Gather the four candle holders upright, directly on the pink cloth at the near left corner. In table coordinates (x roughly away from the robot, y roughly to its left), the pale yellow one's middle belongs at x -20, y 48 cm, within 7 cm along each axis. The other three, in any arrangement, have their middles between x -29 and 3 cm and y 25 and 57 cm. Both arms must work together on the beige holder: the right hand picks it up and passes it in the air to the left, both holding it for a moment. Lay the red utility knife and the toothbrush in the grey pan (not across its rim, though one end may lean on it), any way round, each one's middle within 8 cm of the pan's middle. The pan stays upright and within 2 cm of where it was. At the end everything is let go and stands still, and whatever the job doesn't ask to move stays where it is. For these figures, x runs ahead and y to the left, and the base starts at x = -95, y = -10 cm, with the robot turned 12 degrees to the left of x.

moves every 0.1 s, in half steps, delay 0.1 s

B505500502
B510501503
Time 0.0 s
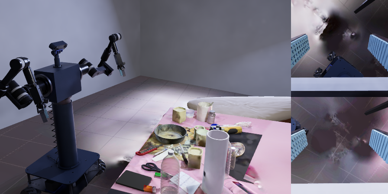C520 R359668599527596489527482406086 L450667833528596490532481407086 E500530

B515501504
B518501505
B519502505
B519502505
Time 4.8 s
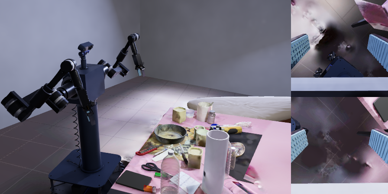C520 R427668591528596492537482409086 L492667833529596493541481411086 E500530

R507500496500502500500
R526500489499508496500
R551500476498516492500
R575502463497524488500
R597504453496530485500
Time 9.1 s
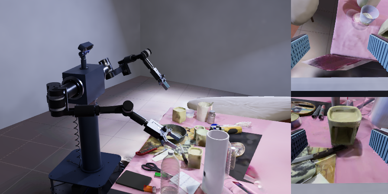C520 R550694582585547474471500404086 L551682778565571472469491405086 E500530

L517540371499538480500
L503534375499536480500
L489532383497532482500
L481526393496530485500
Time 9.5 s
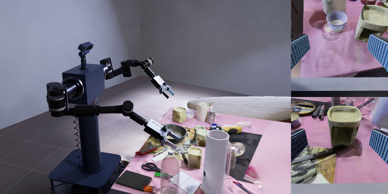C520 R550694582585547474471500404086 L553689751565560454444497417086 E500530

L478522411496526486500
L479518429497520490500
L482512449498514492500
L488506472497508497500
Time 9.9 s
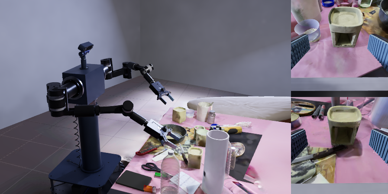C520 R549694582585547474471500404086 L549692735562554443432501427086 E500530

L495504491
hold
hold
hold
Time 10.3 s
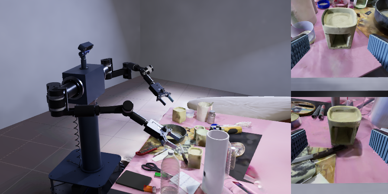C520 R549694582585547474471500404086 L548693734561553441431500428086 E500530

hold
L510516491502498499500
L531554471502494499500
L539578452500492500500
L526568458
L509528479
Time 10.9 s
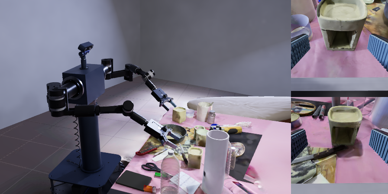C520 R550694582585547474471500404086 L554706726563553444434500425086 E500530

L498506492
hold
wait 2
R512516492500504500500
R537552477500510500500
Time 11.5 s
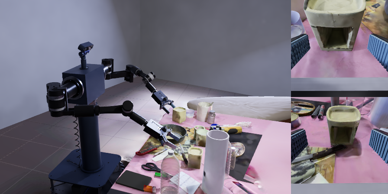C520 R550695581584546473469500405086 L555707725563554444433501425086 E500530

R551578474500514500500
R539566485501510502500
R517528495
R502506501
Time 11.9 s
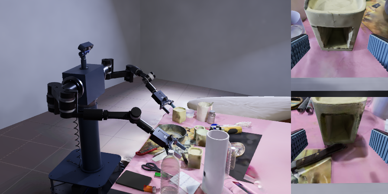C520 R558708578582547468463500407086 L555707726563554444434501425086 E500530

hold
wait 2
R503502497 L504502499
R506504492498502499500 L508506498499498498500
R514508492 L512510491
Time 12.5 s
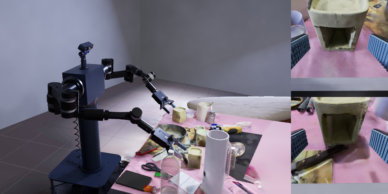C520 R559707577582546467463500407086 L556707726564553445435501424086 E500530

R521512494 L517514485
R519510495 L513512486
R519512495 L513512486
R521514492 L517514485
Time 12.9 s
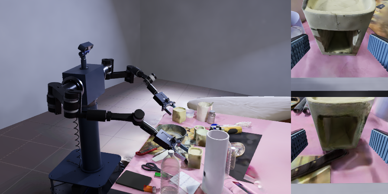C520 R563710575582546466462500407086 L559709723565553445435501424086 E500530

R519510495 L513512488
R519510495 L513512486
R521512494 L516514483
R514510496 L510510489
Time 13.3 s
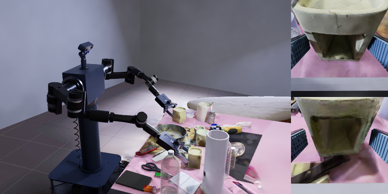C520 R568712573582546466462499407086 L563712720565553445435501424086 E500530

R510506499 L506506492
R512506497 L508508492
R506504498500500500492 L505506495500500500492
R502502501500500500492 L499502498500500500492
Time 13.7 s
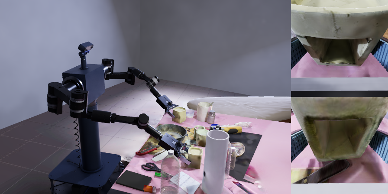C520 R570714573582546466462499407085 L564713719565553445435501424085 E500530

R500500500500500500484 L498500501500500500484
R500500500502500499484 L500500500500500500484
R500500500500500500484 L500500500500500500484
R500500500500500500492 L500500500500500500492
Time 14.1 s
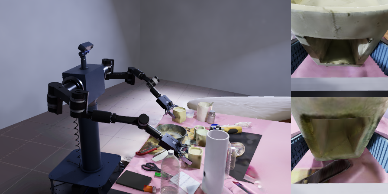C520 R570714573582546467463499407073 L564713719565553445435501424077 E500530

R500500500500500500492 L500500500500500500492
R504488499500498500492 L500494500500500500492
R505478497 L500488500
R507474496 L500486500
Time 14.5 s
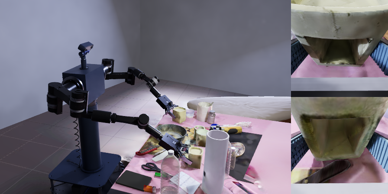C520 R570712573582547468463500407073 L564713719565553445435501424077 E500530

R507476494 L500488500
R497468505500488500490 L498482501
R491456519500474500490 L494474502500496500490
R483456521504468499490 L490470503500492500490
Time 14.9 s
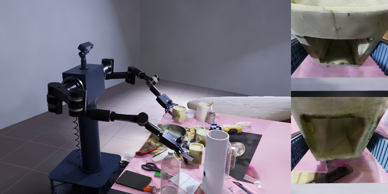C520 R570705575585547476474498404073 L563709719565553446436500423077 E500530

R478464525504464499490 L486468504500490500490
R476468525506466498490 L481470505500488500490
R476468525506466498490 L475474507501484498490
R480472520506472500490 L479480506501486498490
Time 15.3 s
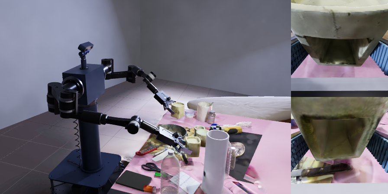C520 R565699581588547500502497400073 L560703721571553453445500416077 E500530

R484476517506478500490 L483484505502490499490
R488480516504480499490 L485486504500490500490
R490484511502486499490 L488490503500494500490
R490486511502488499490 L490492501500496500490
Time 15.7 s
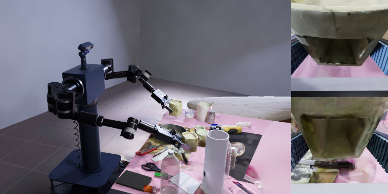C520 R562695584587547515517499401073 L556701722573553458450501413077 E500530

R491486511500484500490 L490492503500494500490
R492486510502486499490 L492492502499494498490
R494488508502488499490 L492494502499494498490
R492490510500488500490 L492494502
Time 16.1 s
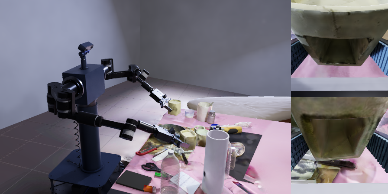C520 R559692586585547524528499404073 L555699722576553462455500411077 E500530

R494490508500492500490 L496494499500498500490
R496490507502492499490 L498494501
R496492507500492500490 L496496501500498500490
R496492507500492500490 L496496501500496500490
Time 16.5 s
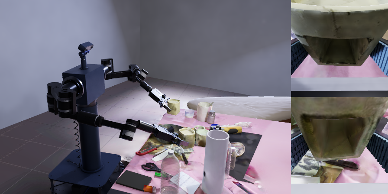C520 R558691587583547529534499406073 L554698723576553463456500410077 E500530

R496492507500492500490 L498496501
R497494505502494499490 L498498501
R497494505500494500490 L498498501500498500490
R497494505500494500490 L498498501
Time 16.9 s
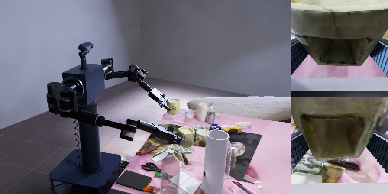C520 R557690588581548534539499408073 L553698723577553464458500409077 E500530

R497494505 L498496501
R497494505500496500490 L498496501500498500490
R497496503
R498494501502496499490 L498498501
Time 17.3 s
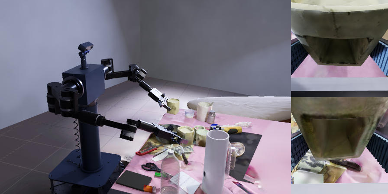C520 R556689589580548536541499409073 L552698723577553465458500409077 E500530

R499494502
R499496504500496500490 L498496501500498500490
R497496505 L498496501
R499496504500496500490 L498498501500498500490
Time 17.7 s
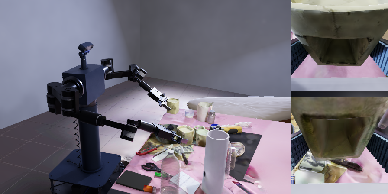C520 R556688589579547539544499410073 L552697723577553466459500409077 E500530

R499496502 L498498501
R499496502500498500490 L498496501501498498490
R499494502500496500490 L498496501
R499496502 L498496499
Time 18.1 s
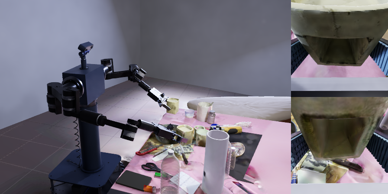C520 R555688590578548541546499411073 L551697723578553467461501408077 E500530

R499496502
hold
hold
hold
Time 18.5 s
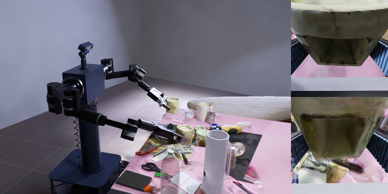C520 R555687591578548541547499412073 L551696723578553467461501408077 E500530

hold
R513506555500492500490
R533520698501476502490
R532528852501460502490
R512518739500472500490
R484512751500470500490
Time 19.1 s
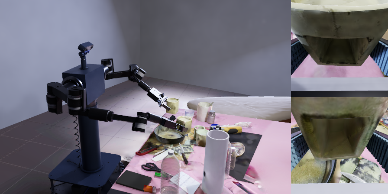C520 R560691642567548557565500424073 L551696723578553467461501408077 E500530

R458510824500464500490
R461504716500474500490 B500500495
R475500604501488498490
R489500551
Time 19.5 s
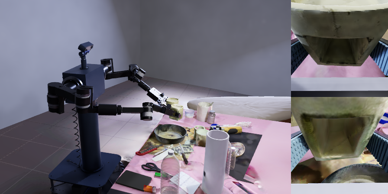C520 R554692684558547567576500435073 L551696723578553467461501408077 E500530

R493500520
hold
hold
hold
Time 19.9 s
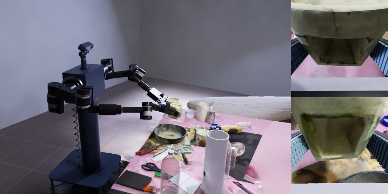C520 R553692688556547568577500437073 L551696723578553467461501408077 E500530

hold
L511510524501490502490
L537532590501466504490
L553548658501442504490
L550548692501430502490
L532534678501434498490
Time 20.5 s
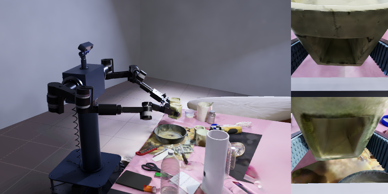C520 R553692688556547568577500436073 L560704751584555497497499400077 E500530

L513518619503458497490
L502506545502484499490
L500502508
hold
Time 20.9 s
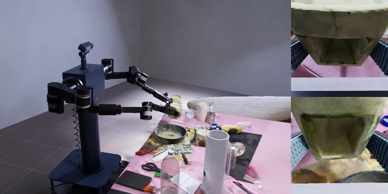C520 R553692688556547568577500436073 L562707767583554515517501401077 E500530

hold
hold
L500512500
L502524499499502498490
L500520500
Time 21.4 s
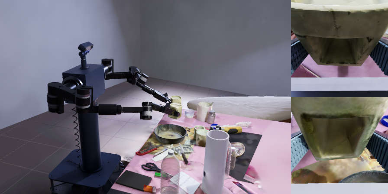C520 R553692688556547568577500436073 L562709767584553514517501401077 E500530

L500516500
L500516500
L500514500
L500512500
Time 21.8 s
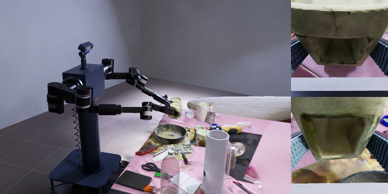C520 R553692688556547568577500436073 L562712767584553514516501401077 E500530

L500506500500500500514
L500502500500500500509
L500500500500500500507
hold
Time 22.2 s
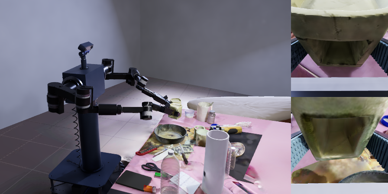C520 R553692688556547568577500436073 L562713767584553514516501401082 E500530

hold
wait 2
L483488498
L467478494
L459472494
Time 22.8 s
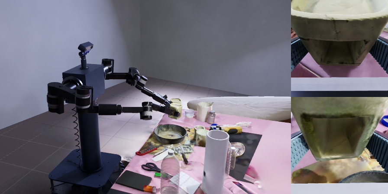C520 R553692688556547568577500436073 L559711766584552514516500401082 E500530

L455470494
L455468487500502500500
L456464483501506502500
L468460467501518504500
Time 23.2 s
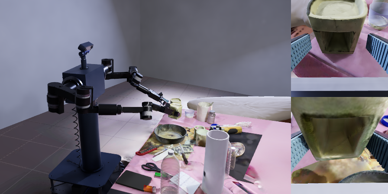C520 R553692688556547568577500436073 L549704763584553512514500401082 E500530

L483460453502528506500
L491462453502530506500
L494466456502528506500
L498474469501520504500
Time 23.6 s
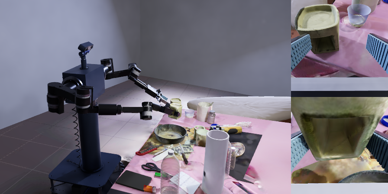C520 R553692688556547568577500436073 L546696754582557495493503400082 E500530

L499482480499514502500
L499492490501506502500
hold
hold
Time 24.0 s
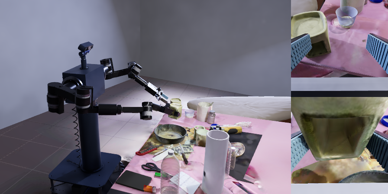C520 R553692688556547568577500436073 L546693751581558490486502401082 E500530

hold
hold
L500498494501502502500
L501496475503508505500
L501490450506516509500
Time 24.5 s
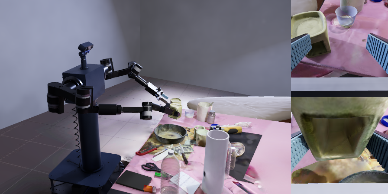C520 R553692688556547568577500436073 L546693749580560489484504401082 E500530

L499480426506524513500
L495466406506530513500
L491450391503532512500
L484436380499534511500
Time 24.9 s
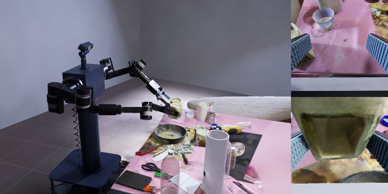C520 R553692688556547568577500436073 L545687730570568476462507408082 E500530

L476426380496536509500
L476422386495534505500
L476424403492528502500
L478436425494520500500
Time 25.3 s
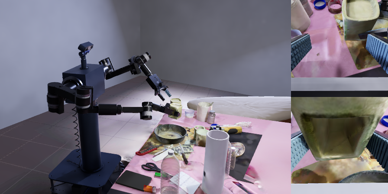C520 R553692688556547568577500436073 L541670706558569458440502420082 E500530

L486460456496512499500
L495484483
hold
hold
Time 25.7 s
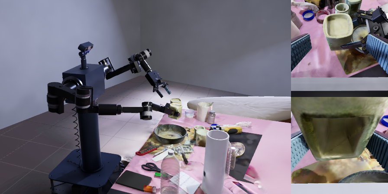C520 R553692688556547568577500436073 L539665700557568453436501423082 E500530

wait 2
L514526490
L540578471
L541590468
L517550485
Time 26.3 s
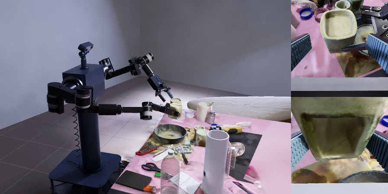C520 R553692688556547568577500436073 L545677696556568453436500423082 E500530

L499510496
hold
hold
hold
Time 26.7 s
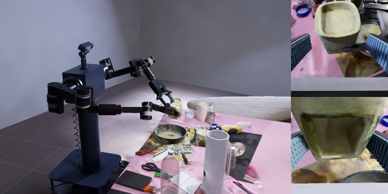C520 R553692688556547568577500436073 L545678695556568453436501424082 E500530

hold
L506500498
L510502497
L511504493
L512504491
L510504491
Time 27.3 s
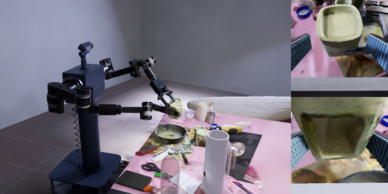C520 R553692688556547568577500436073 L548678694557568453436501423082 E500530

L508504492
L508502492
L507502494
L505502495
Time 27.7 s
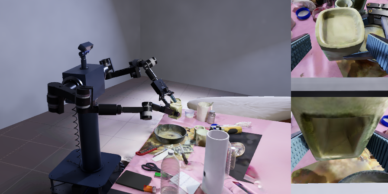C520 R553692688556547568577500436073 L550679693557568453436501423082 E500530

L505502495
L505502495
L505502495
L505502495
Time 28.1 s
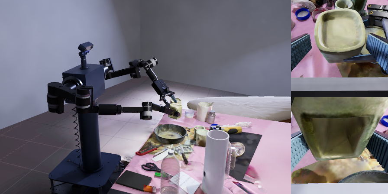C520 R553692688556547568577500436073 L551679692557568453436501423082 E500530

L503502495
L503502497
L503502497
L503502497
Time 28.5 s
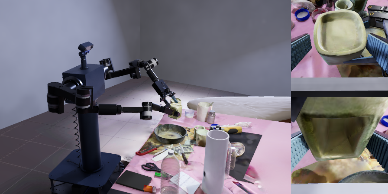C520 R553692688556547568577500436073 L552679691557568453436501423082 E500530

L503502497
L501502498
L501502498
L503500497
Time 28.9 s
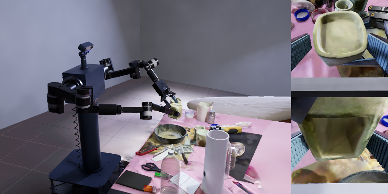C520 R553692688556547568577500436073 L552680690557568453436501423082 E500530

L503500495
L503502495
L503502497
L503502497
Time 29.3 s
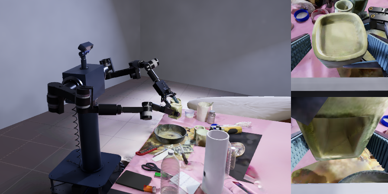C520 R553692688556547568577500436073 L553680690557568453436501423082 E500530

hold
L500500500501500502492
L500500500501500502492
L500500500500500500484
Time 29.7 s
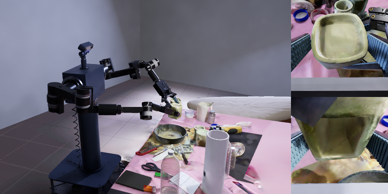C520 R553692688556547568577500436073 L554680689556568453436500424080 E500530

L500500500500500500484
L500500500500500500492
L500500500500500500492
L500500500500500500492
